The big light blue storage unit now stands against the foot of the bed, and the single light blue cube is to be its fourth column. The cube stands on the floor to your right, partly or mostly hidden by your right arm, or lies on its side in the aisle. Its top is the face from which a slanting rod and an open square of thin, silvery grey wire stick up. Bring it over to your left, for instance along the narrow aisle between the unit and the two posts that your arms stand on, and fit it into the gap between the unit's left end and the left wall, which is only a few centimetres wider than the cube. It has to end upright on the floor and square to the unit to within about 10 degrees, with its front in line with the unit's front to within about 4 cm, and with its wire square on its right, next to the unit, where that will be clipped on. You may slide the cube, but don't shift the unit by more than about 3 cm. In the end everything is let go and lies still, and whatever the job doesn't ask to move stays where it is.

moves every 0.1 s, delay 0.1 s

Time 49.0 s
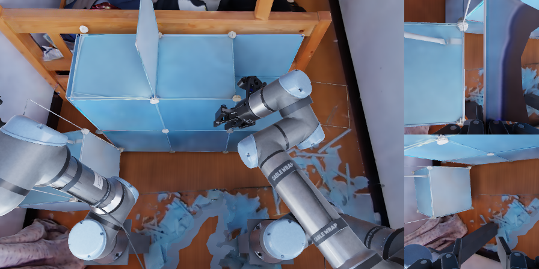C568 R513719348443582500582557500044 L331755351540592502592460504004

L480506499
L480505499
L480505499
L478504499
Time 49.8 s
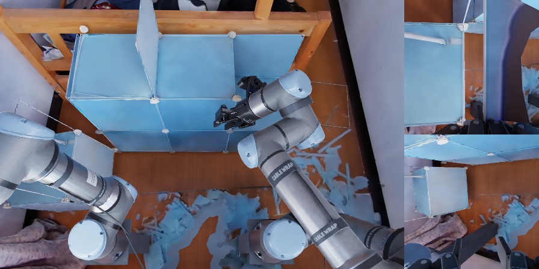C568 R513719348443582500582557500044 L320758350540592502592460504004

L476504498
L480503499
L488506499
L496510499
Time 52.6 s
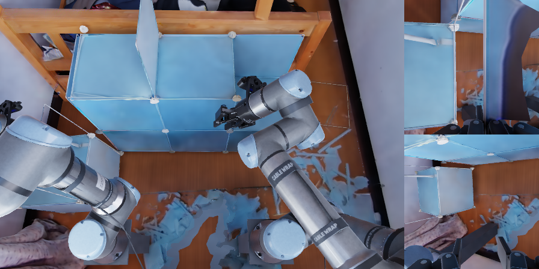C568 R513719348443582500582557500044 L342767351540592501592460504004

L524505501
L524506501
L524506501
L525507501
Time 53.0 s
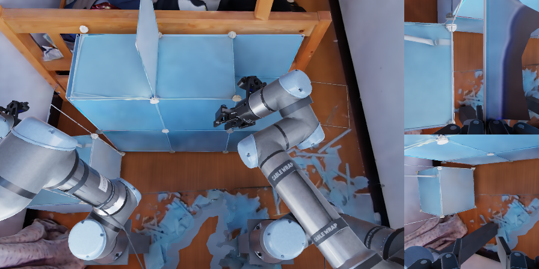C568 R513719348443582500582557500044 L348768352540592501592460504004

L525507501
L526507501
L526507501
L524506501
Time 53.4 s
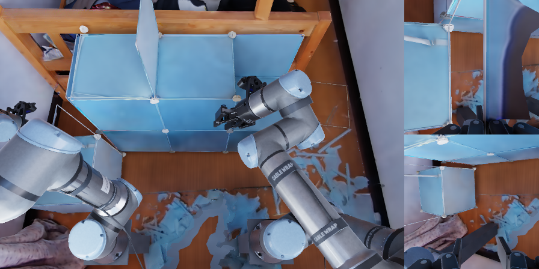C568 R513719348443582500582557500044 L353770352540592501592460504004

L523507501
L523507501
L524508501
L524508501
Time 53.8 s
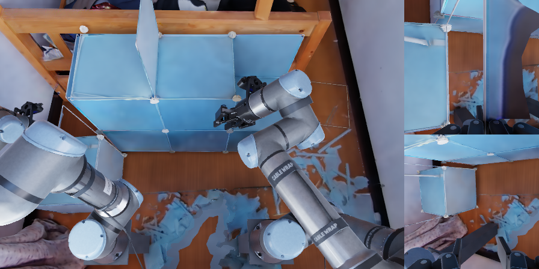C568 R513719348443582500582557500044 L359772352540592501592460504004

L525509501
L525509501
L525509501
L523508501
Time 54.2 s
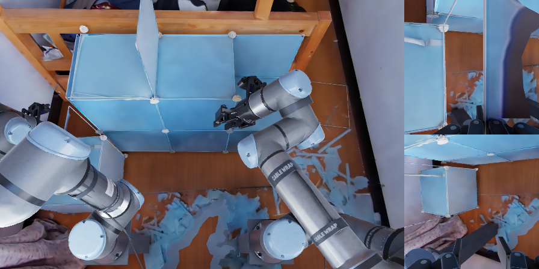C568 R513719348443582500582557500044 L365774353540592501592460504004

L522507501
L520507501
L519507501
L517506500
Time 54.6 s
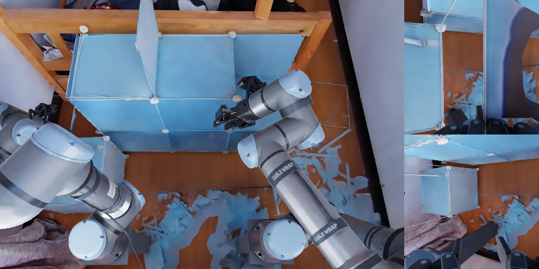C568 R513719348443582500582557500044 L369775353540592501592460504004

L516506500
L514505500
L513505500
L512505500
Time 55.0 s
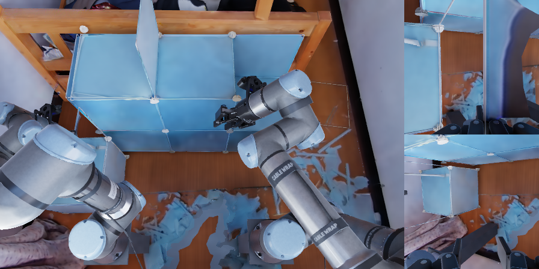C568 R513719348443582500582557500044 L372777353540592501592460504004

L511504500
L510504500
L510503500
L509503500
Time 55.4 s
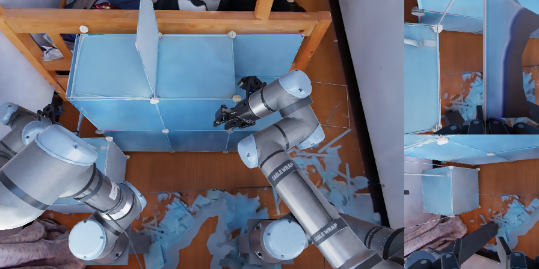C568 R513719348443582500582557500044 L375778354540592501592460504004

L508503500
L507503499
L507502499
L506502499
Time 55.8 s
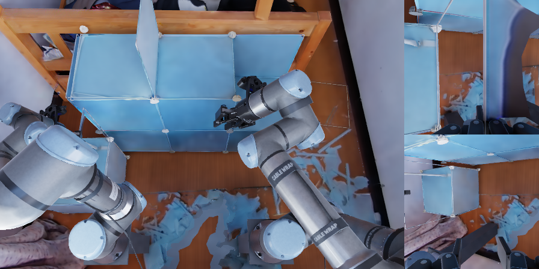C568 R513719348443582500582557500044 L376779354540592501592460504004

L506502499
L506502499
L506502500
L506502500
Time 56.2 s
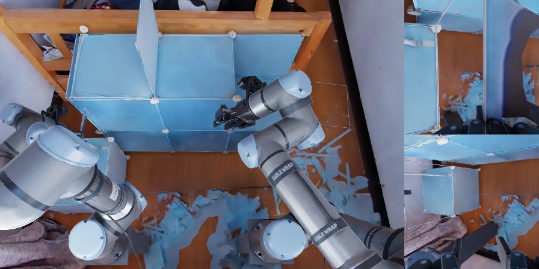C568 R513719348443582500582557500044 L377779354540592501592460504004

L506502500
L506502499
L506502499
L506502499
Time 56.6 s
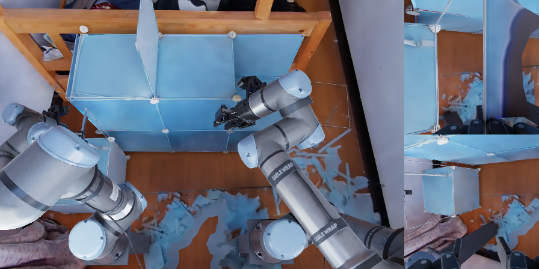C568 R513719348443582500582557500044 L378779354540592501592460504004

L505501499
L504501499
L503501499
L502500499
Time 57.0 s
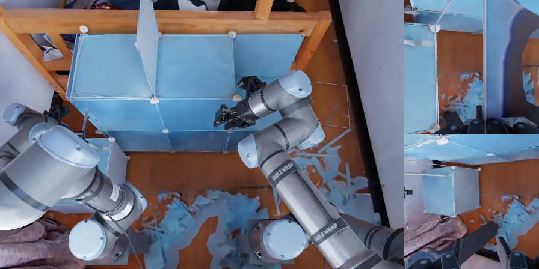C568 R513719348443582500582557500044 L379780354540592501592460504004

L502500500
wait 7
L499499499500500495496
L499498500500500489496
L497497500500500484496
L495497501501499480496
L492498500501499480496
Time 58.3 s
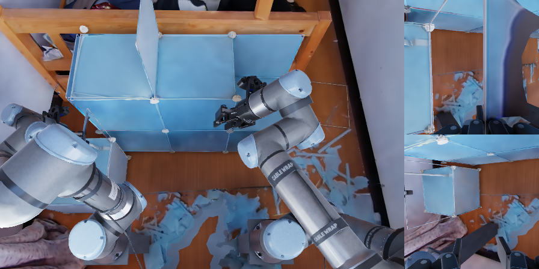C568 R513719348443582500582557500044 L380779354546589501589454504004

L491498500501499481496
L489499500501499486496
L488499500500499491496
L487500500500500495496
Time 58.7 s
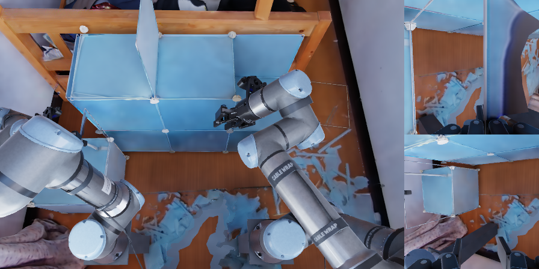C568 R513719348443582500582557500044 L378779354559581502581441504004

L500500500500500500496
hold
L502500500
L502500500
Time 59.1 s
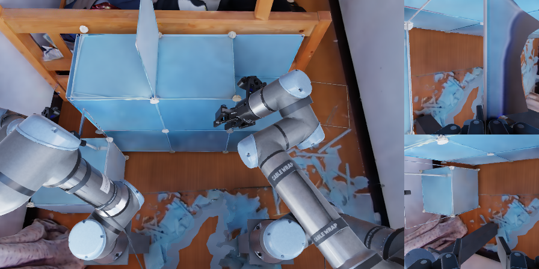C568 R513719348443582500582557500044 L377778354560580502580440504004

L502500500
hold
hold
hold
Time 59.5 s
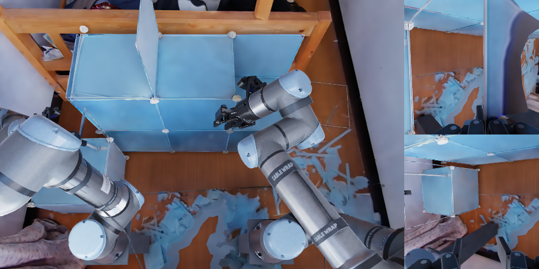C568 R513719348443582500582557500044 L378778354560580502580440504004

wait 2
L498500500
L497500500500501500496
L495499500
L492499500500502500496
L490500500
L489500500
L488501500500502500496
L487501500
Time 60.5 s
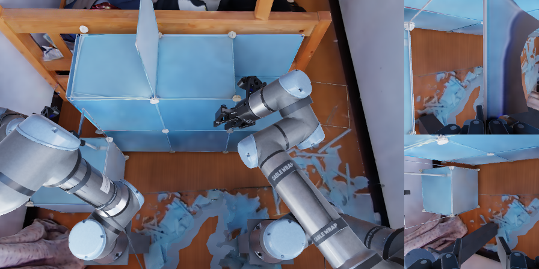C568 R513719348443582500582557500044 L376778354560580501580440503004

L487501500
L487501500500502500496
L487501500
L488501500
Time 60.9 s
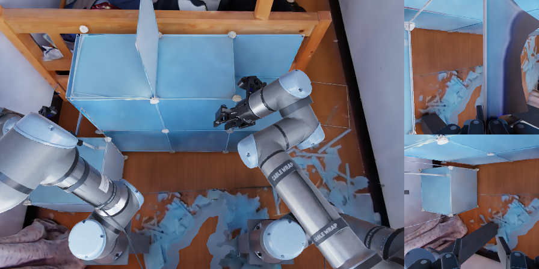C568 R513719348443582500582557500044 L374778354560580500580440501004

L488501500
L488501500500502500496
L487500500
L487501500
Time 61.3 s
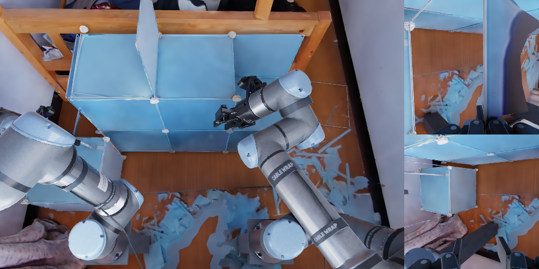C568 R513719348443582500582557500044 L371778354560580500580440500004

L487500500
L487501500500502499496
L487501500
L487501500
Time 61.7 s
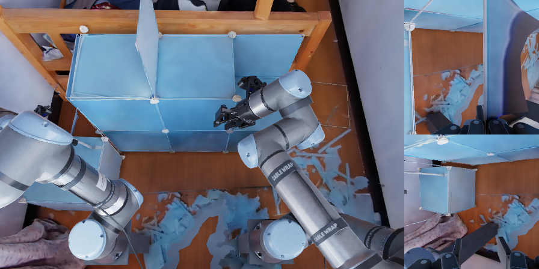C568 R513719348443582500582557500044 L368778354560580499580440499004

L488501500
L488501500499502500496
L488501500
L487501500
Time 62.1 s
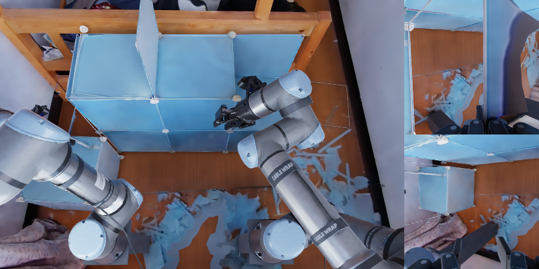C568 R513719348443582500582557500044 L366778354560580498580440498004

L487501500
L487501499500501500496
L487501499
L488501499500502500496
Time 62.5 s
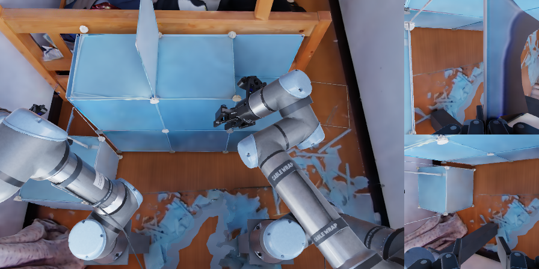C568 R513719348443582500582557500044 L363778354560580497580440498004

L488501500
L488501500
L487501500
L487501500500502500496
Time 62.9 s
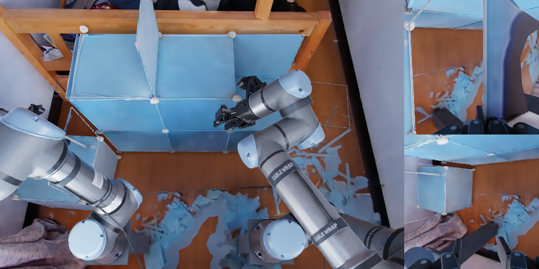C568 R513719348443582500582557500044 L360778354560580496580440497004

L488501500500500500496
L490501500500498500496
L490501500
L490501500
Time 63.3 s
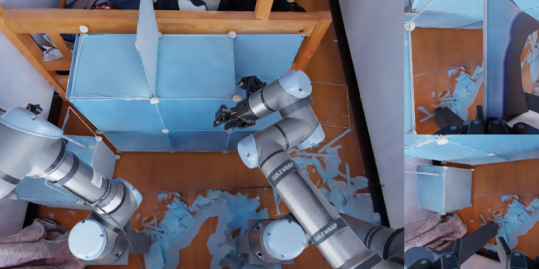C568 R513719348443582500582557500044 L358778355559580496580440496004

L489501500
L488501499500498499496
L488501499
L487501499500498499496
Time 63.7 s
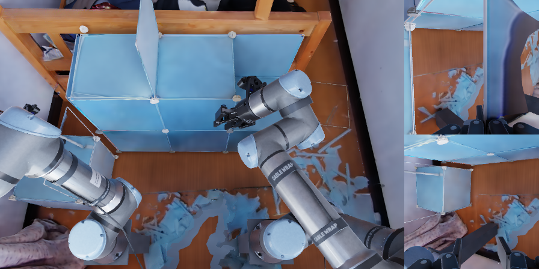C568 R513719348443582500582557500044 L356778355560580497580440497004

L488501499
L488501499499498500496
L488501499
L487501499499498500496
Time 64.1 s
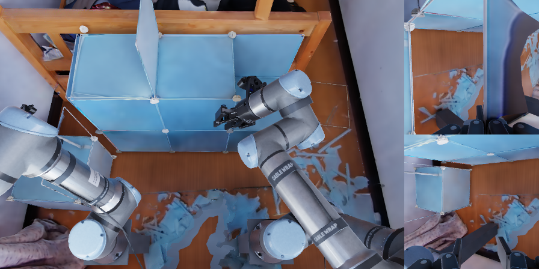C568 R513719348443582500582557500044 L353778355560580498580440498004

L487501499
L487501499500497500496
L487501499
L487501499
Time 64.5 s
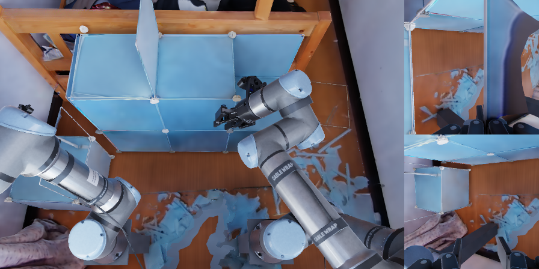C568 R513719348443582500582557500044 L351778355560580499580440500004

L488501499
L488501499500498500496
L488500502
L488499504
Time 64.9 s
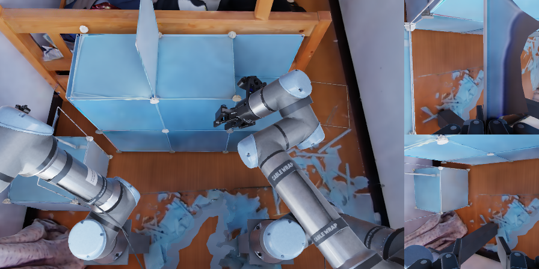C568 R513719348443582500582557500044 L348778355560580500580440501004

L487498509499499505496
L487498513499499510496
L489499512499500511496
L492499516500500511496
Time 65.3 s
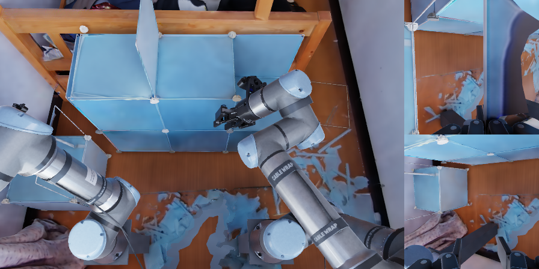C568 R513719348443582500582557500044 L345777357556583500583444502004

L495500518500500509496
L496500521500500507496
L497500523500500507496
L497500524500500507496
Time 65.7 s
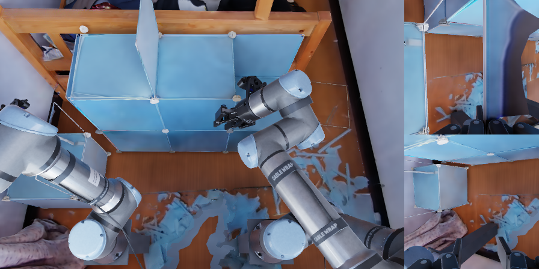C568 R513719348443582500582557500044 L344777361550586500586450502004

L497501525500500507496
L497502525500501506496
L497501522500501505496
L497501522500501504496
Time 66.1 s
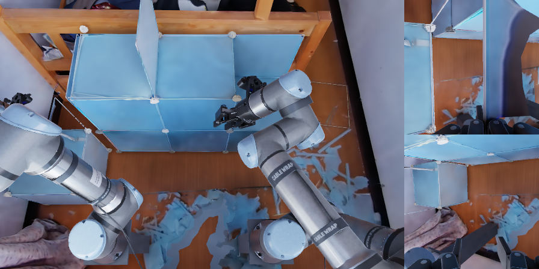C568 R513719348443582500582557500044 L343777366545589500589455502004

L498501522500500504496
L498501524500500504496
L498501525500500503496
L498501525500500503496
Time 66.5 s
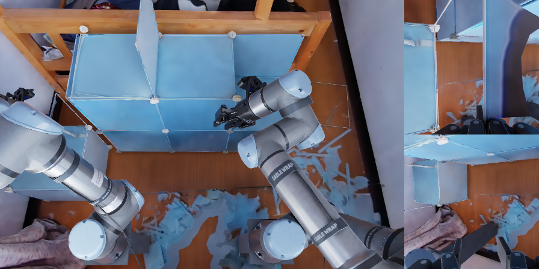C568 R513719348443582500582557500044 L343777372542591500591458502004

L498501525
L498501525500500503496
L498501522
L498501522
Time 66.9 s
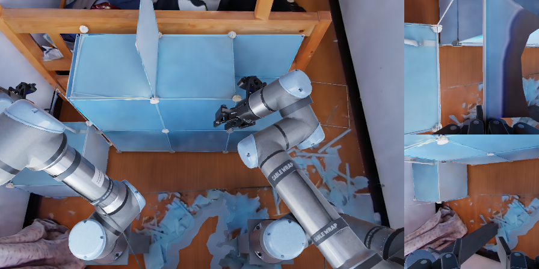C568 R513719348443582500582557500044 L343777377540592500592460502004

L498501523
L498501524
L499501525
L499501525
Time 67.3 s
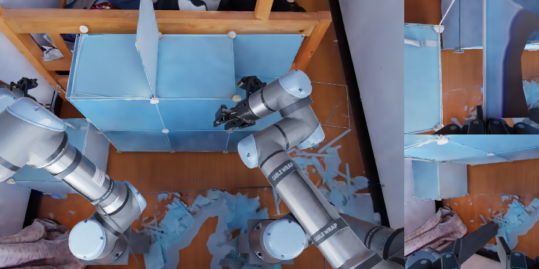C568 R513719348443582500582557500044 L342777383539592500592461502004

L500501525
L499501525
L499501522
L499501522
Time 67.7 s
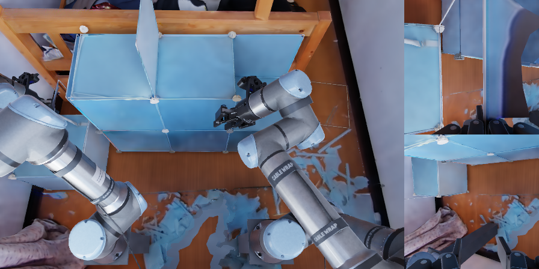C568 R513719348443582500582557500044 L342777389539592500592461502004

L500501522
L500501523
L500501524
L499501525
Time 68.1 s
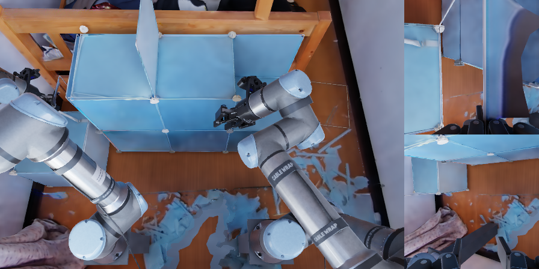C568 R513719348443582500582557500044 L342777394539592500592461502004

L499501526
L499501526
L500501522
L500501522
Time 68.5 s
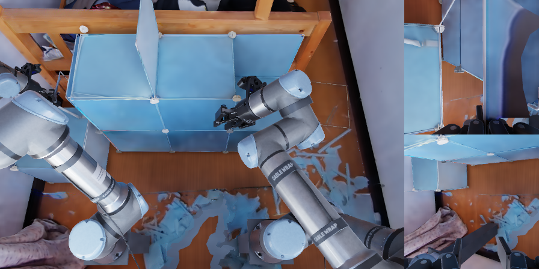C568 R513719348443582500582557500044 L342777400539592500592461502004

L500501522
L499501523
L499501525
L499501525
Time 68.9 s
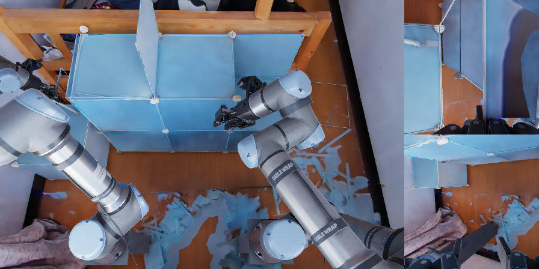C568 R513719348443582500582557500044 L342777406539592500592461502004

L499502525
L500502525
L500502522
L500501522
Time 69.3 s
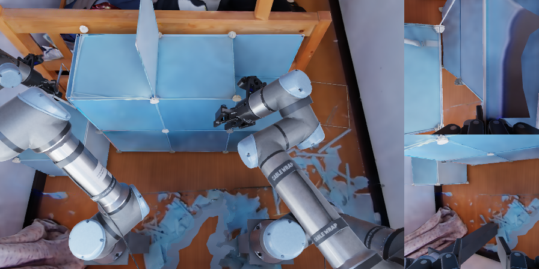C568 R513719348443582500582557500044 L342777411539592500592461502004

L500501523
L499501524
L499501524
L499501525
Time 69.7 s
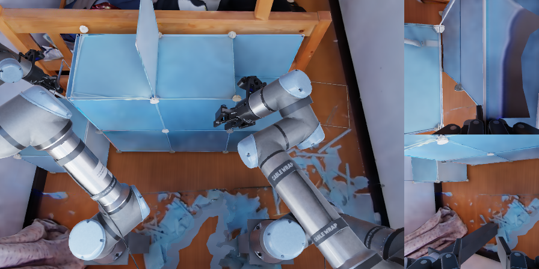C568 R513719348443582500582557500044 L342777416539592500592461502004

L499502525
L500502525
L500502522
L500502522
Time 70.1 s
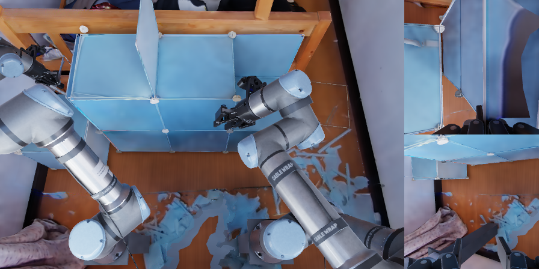C568 R513719348443582500582557500044 L342777422539592500592461502004

L500501522
L499501523
L499501524
L499501525
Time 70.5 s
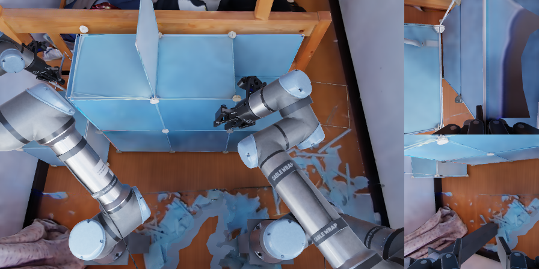C568 R513719348443582500582557500044 L342777427539592500592461502004

L499502525
L500502525
L500502522
L500502522
